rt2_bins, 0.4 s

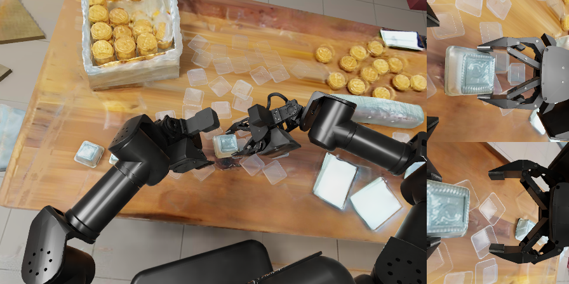R 447 -173 117, 12 70 -70, 98 -18 0, 63. L 461 -101 123, -13 -69 -71, -99 17 1, 98. Camera 204 145 990, 28 -28 -92, -39 -91 16

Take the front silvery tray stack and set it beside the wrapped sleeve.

0 123 94 126 128 128 109 200 137 163 132 128 128 142 15
